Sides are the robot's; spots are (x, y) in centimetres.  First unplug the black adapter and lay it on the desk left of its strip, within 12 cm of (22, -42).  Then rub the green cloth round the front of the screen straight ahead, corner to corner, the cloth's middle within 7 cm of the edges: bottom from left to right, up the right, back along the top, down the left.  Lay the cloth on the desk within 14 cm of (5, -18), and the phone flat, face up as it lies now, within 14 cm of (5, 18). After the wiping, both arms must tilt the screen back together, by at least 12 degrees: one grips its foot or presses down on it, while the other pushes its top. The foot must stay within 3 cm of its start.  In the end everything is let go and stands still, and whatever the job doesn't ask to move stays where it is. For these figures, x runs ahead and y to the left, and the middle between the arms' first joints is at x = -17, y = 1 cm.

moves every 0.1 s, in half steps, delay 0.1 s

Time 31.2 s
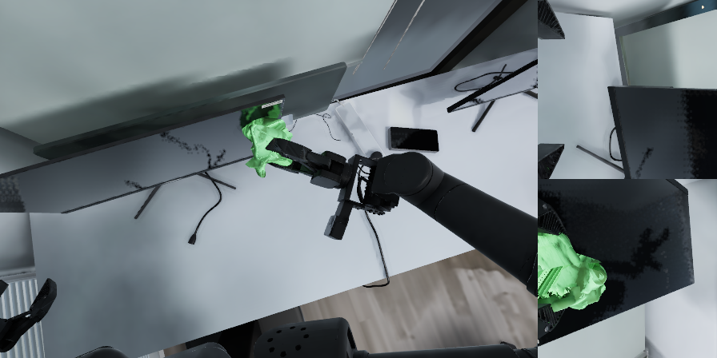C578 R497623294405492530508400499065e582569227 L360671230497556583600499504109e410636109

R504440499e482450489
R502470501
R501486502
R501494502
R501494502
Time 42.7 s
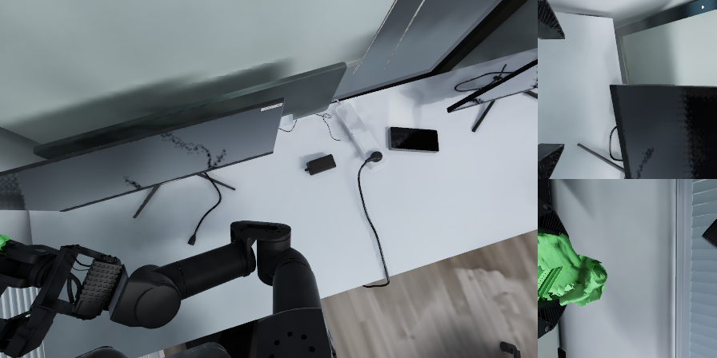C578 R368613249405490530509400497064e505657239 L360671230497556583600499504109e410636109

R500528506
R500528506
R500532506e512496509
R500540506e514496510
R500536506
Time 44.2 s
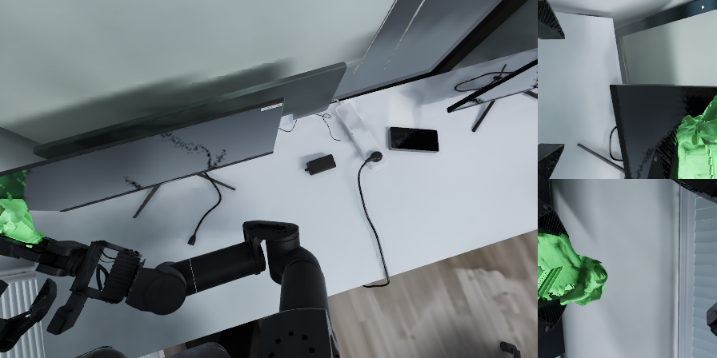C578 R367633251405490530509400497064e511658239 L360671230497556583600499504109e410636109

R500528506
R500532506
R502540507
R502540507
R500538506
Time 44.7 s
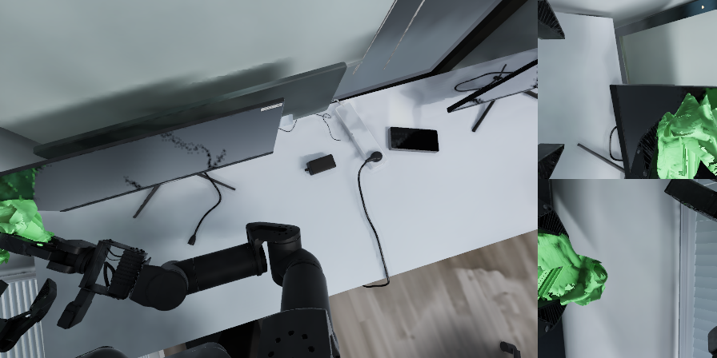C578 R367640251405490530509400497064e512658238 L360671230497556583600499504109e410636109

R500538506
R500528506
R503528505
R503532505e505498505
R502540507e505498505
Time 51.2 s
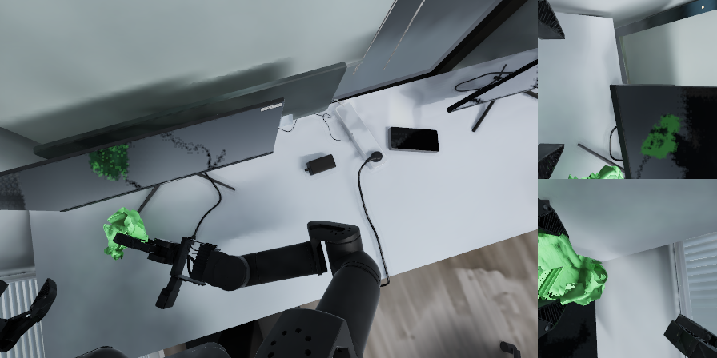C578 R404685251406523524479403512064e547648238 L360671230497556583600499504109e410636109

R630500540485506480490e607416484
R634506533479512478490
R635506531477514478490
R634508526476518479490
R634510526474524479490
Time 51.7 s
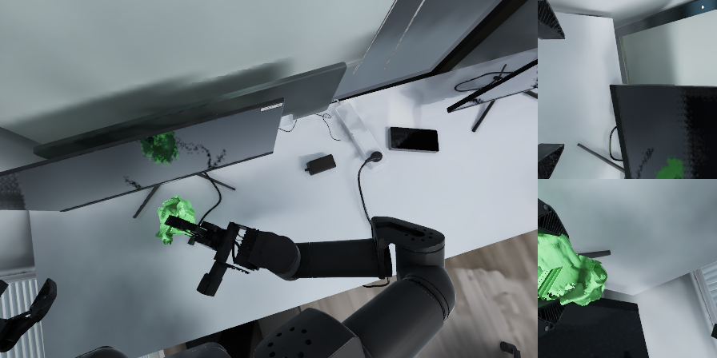C578 R438686261415545526463413532064e572625236 L360671230497556583600499504109e410636109

R633514520473528478490
R633512520473530478490
R634514518471530478490
R635514522473532478490
R623534521477526484490
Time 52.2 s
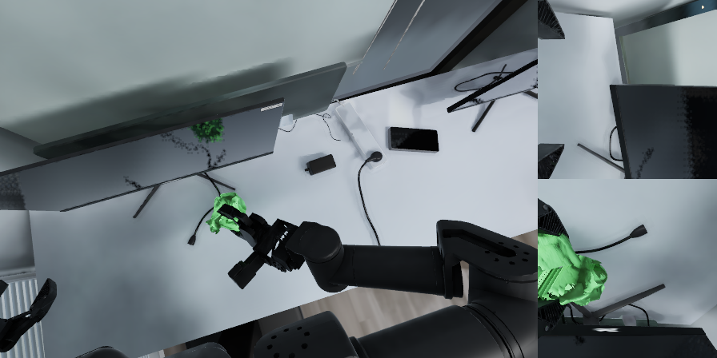C578 R473691266434568531461434564063e584598231 L360671230497556583600499504109e410636109

R613554517481520487490
R586574510490512491490
R553580501497504495490e497528512
R523566491
R508546492
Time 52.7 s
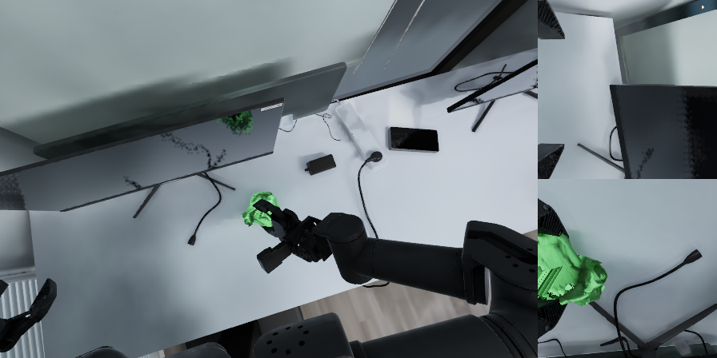C578 R494705269443576531465444575063e585591230 L360671230497556583600499504109e410636109

R501520496
R499508498
R501502498
hold
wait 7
R500500500500500500540
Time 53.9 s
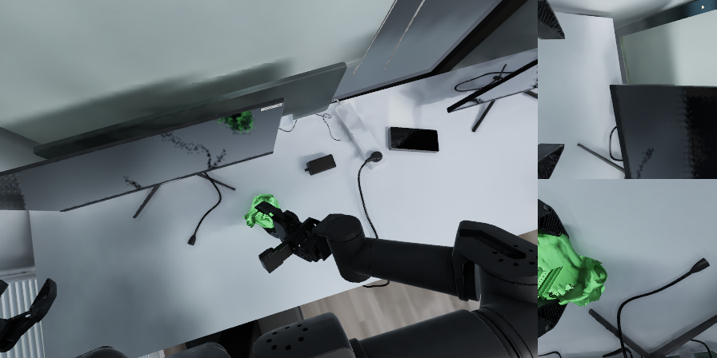C578 R494709269443577530465444575063e584594230 L360671230497556583600499504109e410636109

R500500500500500500540
R500500500500500500536
R500500500500500500518
R500500500500500500506
hold
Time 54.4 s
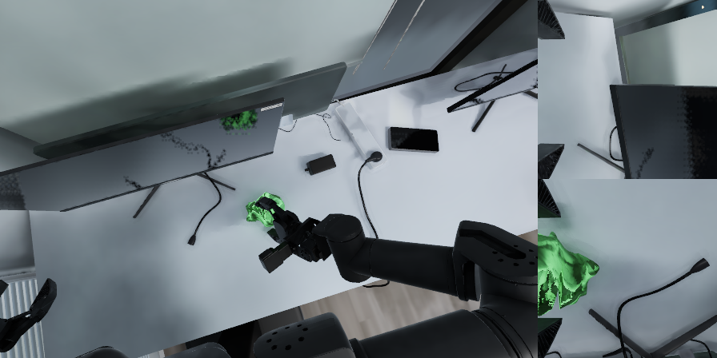C578 R494709269443577530465444575104e584594230 L360671230497556583600499504109e410636109

hold
hold
hold
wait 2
R512482493
R524464488
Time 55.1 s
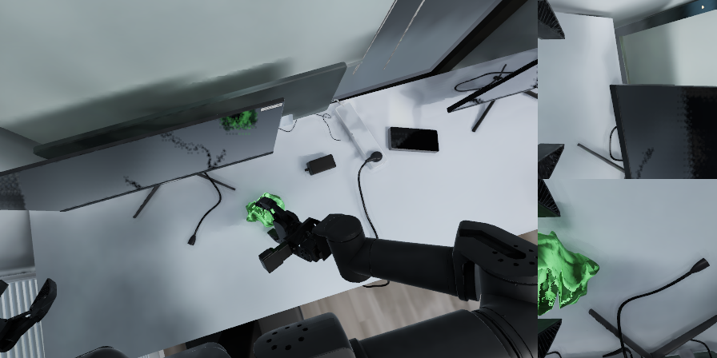C578 R495708268443576530465444575104e584592230 L360671230497556583600499504109e410636109

R544440480500504500500
R555422477499506502500
R572428494498520506500
R581438515497536510500
R577458528496544514500
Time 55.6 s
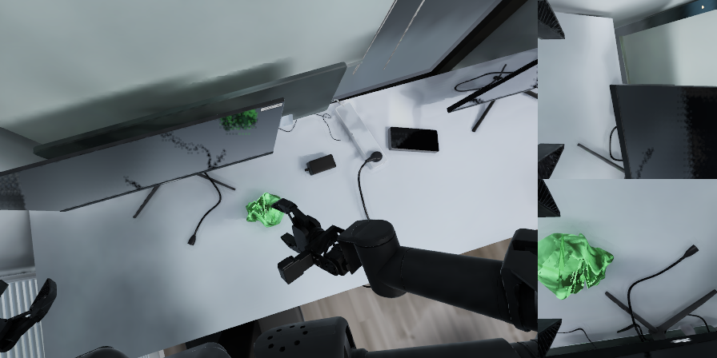C578 R507692266443574536476443579104e583571226 L360671230497556583600499504109e410636109

R571474539498546514500
R568482542498546514500
R566480542498546516500
R565482544498548516500
R567484544498548516500
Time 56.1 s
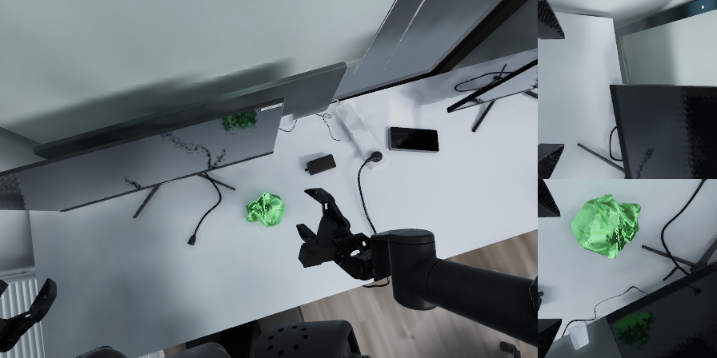C578 R525685276453567558520444581104e582564221 L360671230497556583600499504109e410636109

R566486542498546516500
R570488543498546516500e500498500
R570492543498548516500e501502502
R571496539498546516500
R567500538497546518500
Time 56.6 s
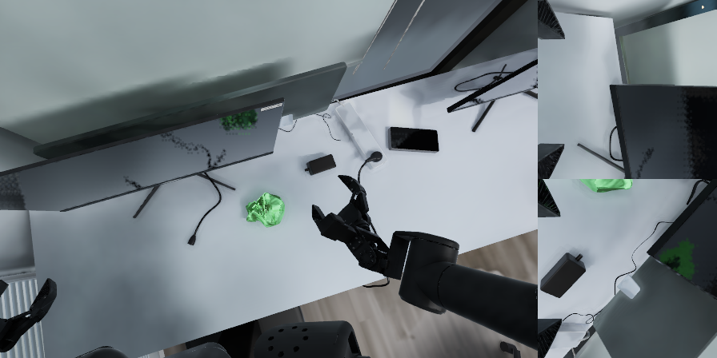C578 R543682287472562573561452564104e582564220 L360671230497556583600499504109e410636109

R571502539497546518500
R570504541499546518500
R572508539500546516500
R572512539497546518500
R574514540497546518500
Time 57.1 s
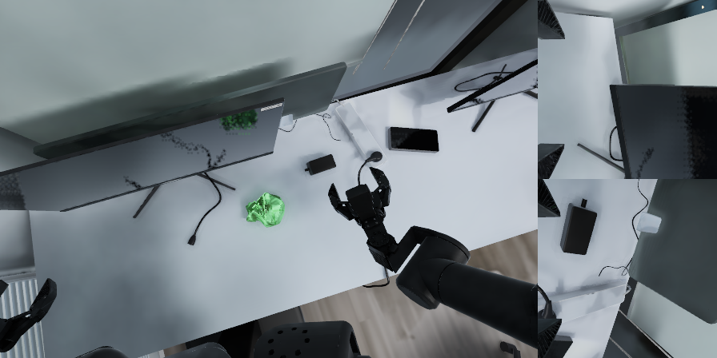C578 R563683297496561579589466531104e584568219 L360671230497556583600499504109e410636109

R573514544500546516500
R571516543499546518500
R571516543501546519500
R575516544502546517500
R573518546499544518500
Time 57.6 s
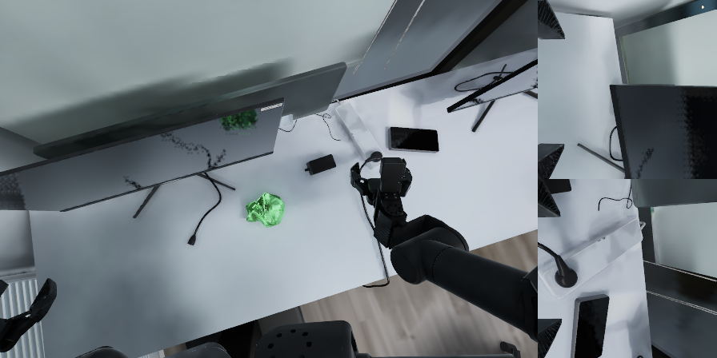C578 R584688306521564574598481489104e585574221 L360671230497556583600499504109e410636109

R572518548499544518500
R574516548502546517500
R574516548502546517500
R565514544500540515500
R555510541500534515500
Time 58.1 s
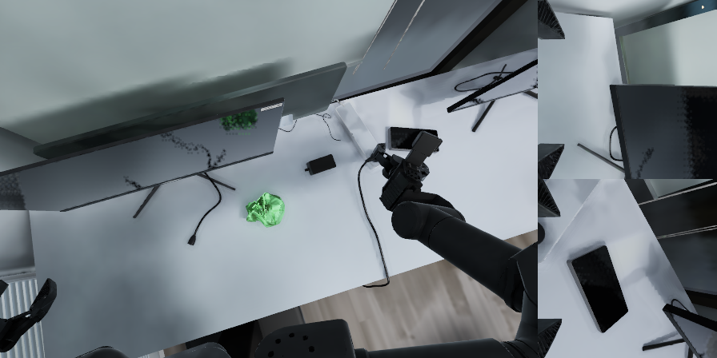C578 R605694316539570559586495449104e586583224 L360671230497556583600499504109e410636109

R538508530501524511500
R525502523502516507500
R510502511501508504500
R500498508
R495500503
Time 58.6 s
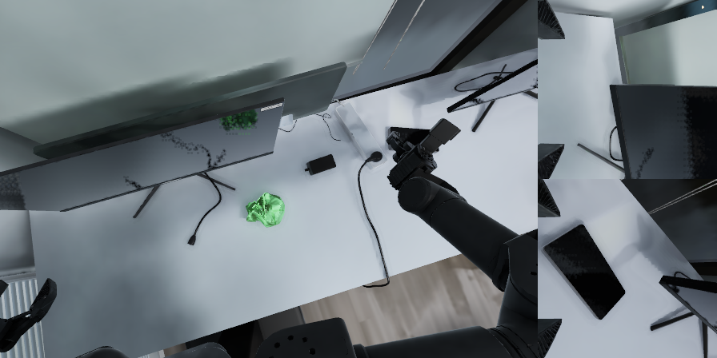C578 R613696321544573552577500436104e585588227 L360671230497556583600499504109e410636109

R495500503
R495500503
R495500503
R495502503
hold
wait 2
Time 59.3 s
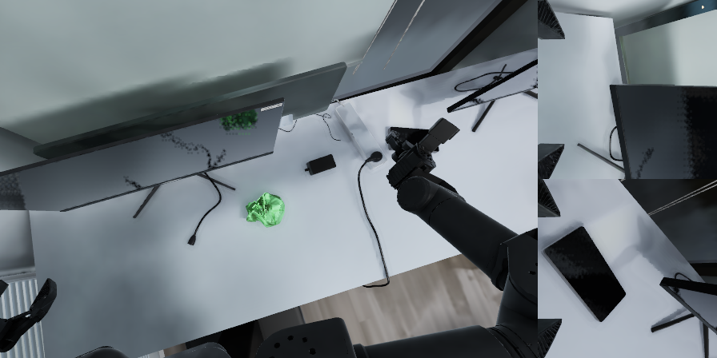C578 R613696321544573553577500436104e585589228 L360671230497556583600499504109e410636109

hold
R500502515502494499460
R501506529503486497460
R501512554507474496460
R500516572510464494460
R502520581512460493460
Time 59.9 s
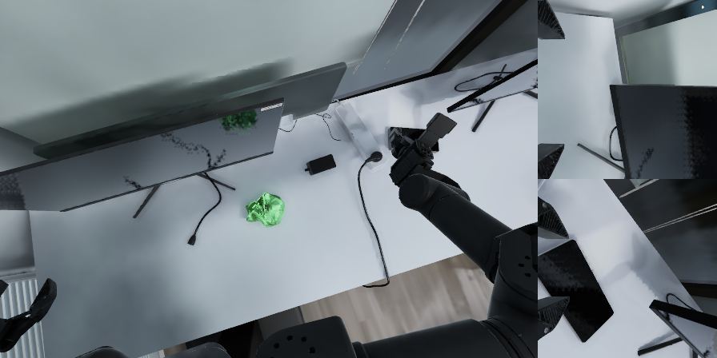C578 R612697330536570562585502448061e584593230 L360671230497556583600499504109e410636109

R505522586512460493460
R505530578510462492460
R504532573510466494472
R505542545507480496487
R507550522505492497500
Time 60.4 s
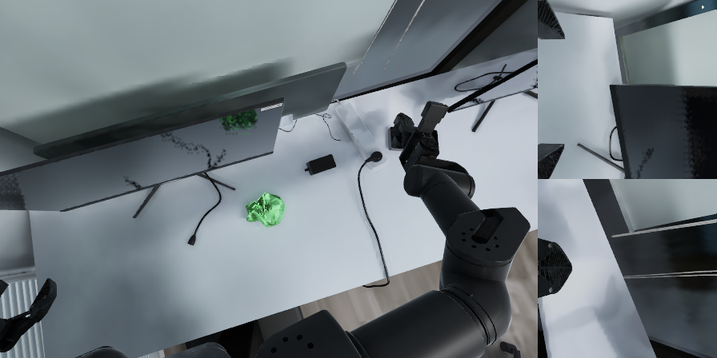C578 R612704350515561578598501480000e579608238 L360671230497556583600499504109e410636109

R503548505
R501540498
R502532492
R500532485
R493522457498502499500
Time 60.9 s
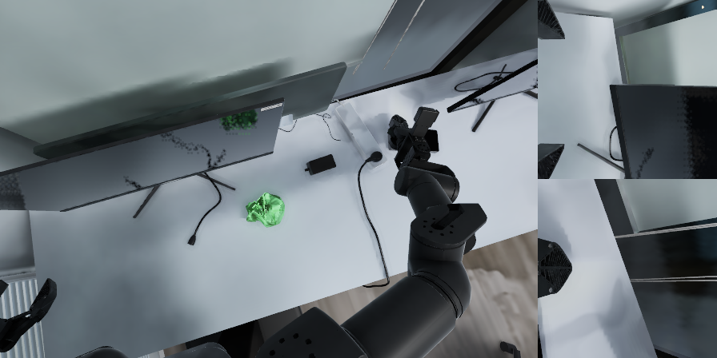C578 R612713352514560579598500482000e573618241 L360671230497556583600499504109e410636109

R486510432
R487500422496502499500
R488500420
R494462443495510503500
R506426462493520502500
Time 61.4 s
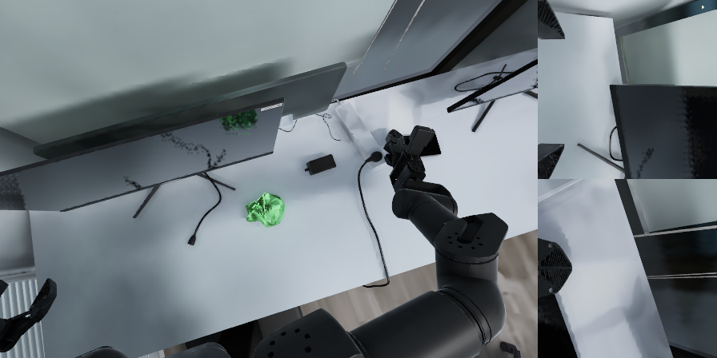C578 R609713337517560578598500478000e580610234 L360671230497556583600499504109e410636109

R511432474493532504500
R510466470492542508500
R503490466489546510500
R509486467489546510500
R508484469491546510500
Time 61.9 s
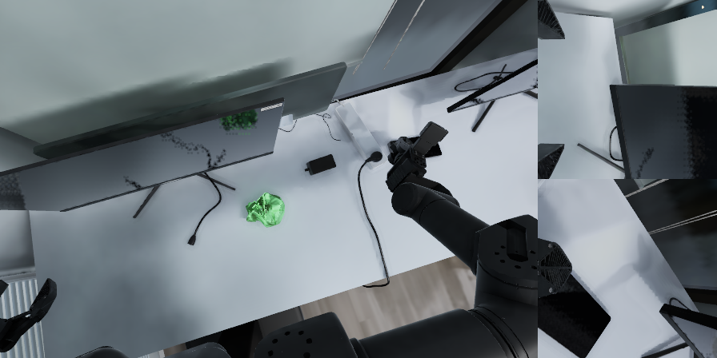C578 R613703327540569561583502444000e584596231 L360671230497556583600499504109e410636109

R512484470492546508500
R507488475492540506500
R504490478492534506500
R500496485497524505500
R502496494499516504500
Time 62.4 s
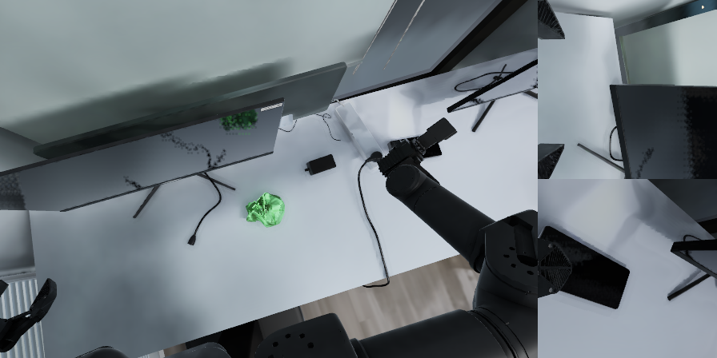C578 R616701319554576537557500418000e584595232 L360671230497556583600499504109e410636109

R501498496498508501500
hold
hold
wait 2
R507504506501506498540
R514508510503510497540
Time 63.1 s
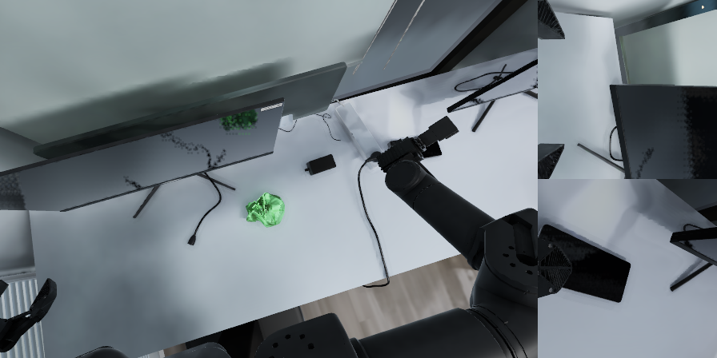C578 R616701318555577533551499414004e583597233 L360671230497556583600499504109e410636109

R522514518503520495540
R533520523502530494540
R533526531505532495540
R537526532506534493540
R533534525504526493539
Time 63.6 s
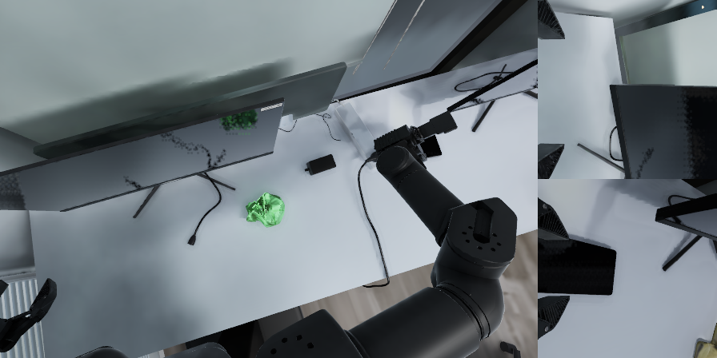C578 R624705323565573520531499405071e577610240 L360671230497556583600499504109e410636109

R524544521503518497527
R518544509501510498515
R513542505501504498505
R508532500
R502524499
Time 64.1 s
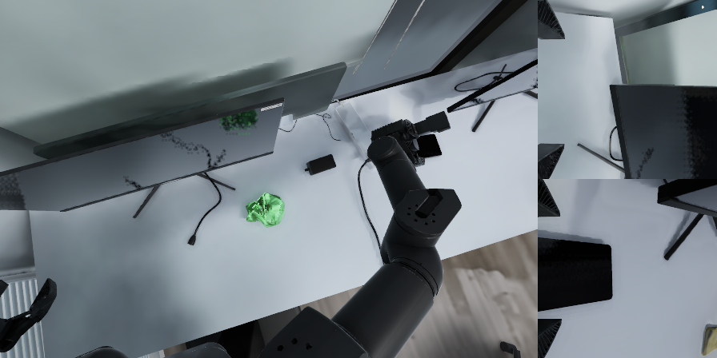C578 R629716326569571514520500402105e564624249 L360671230497556583600499504109e410636109

R502512501
hold
hold
hold
hold
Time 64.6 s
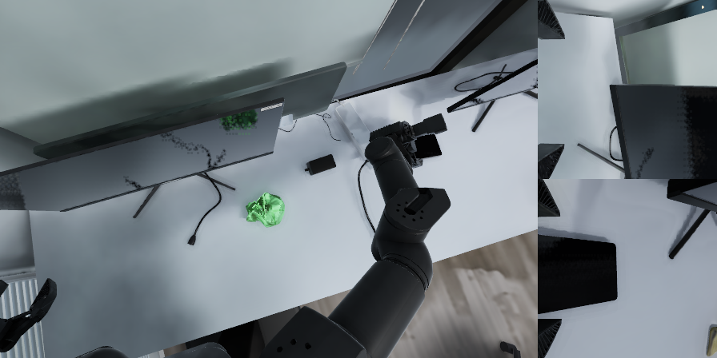C578 R630718326569571514519500402105e561626251 L360671230497556583600499504109e410636109

R501500498500500500460
R501500498500500500460
R502498499500500500460
R502498499500500500460
R502498499500500500460
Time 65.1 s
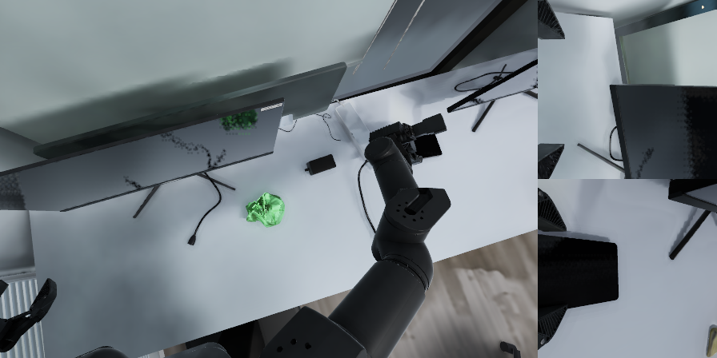C578 R629718326569571514520500402081e562626250 L360671230497556583600499504109e410636109

R502498499500500500460
hold
hold
R494476498
R490454497
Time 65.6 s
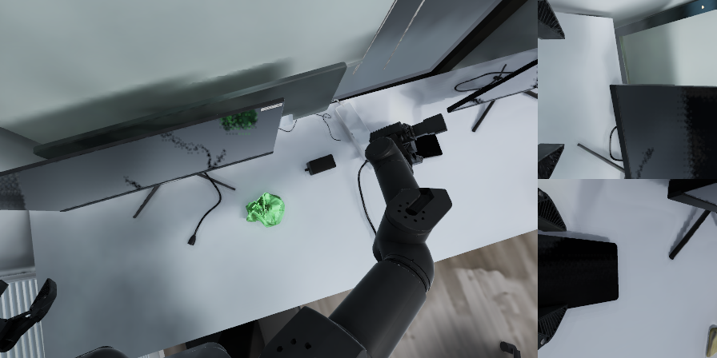C578 R629717326569571514520500402081e564624249 L360671230497556583600499504109e410636109

R475418493502494501490
R454396486500490500490
R425408470500474500490
R398434461502458501490
R382466445498450501490
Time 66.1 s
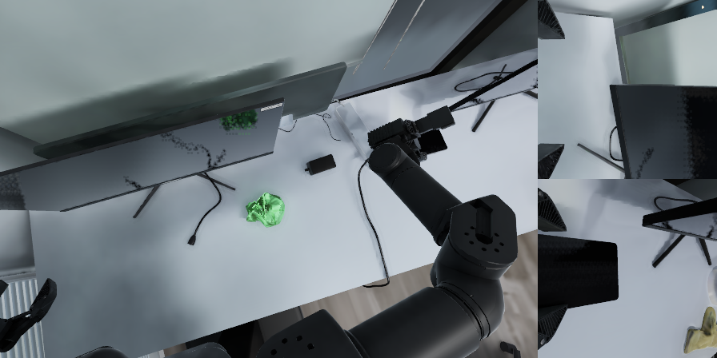C578 R617697322567570523532501405081e579606239 L360671230497556583600499504109e410636109

R379480440496448499490
R378486437496448499490
R376488435498448501490
R378488435498448499490
R378488435496450499490e497448495
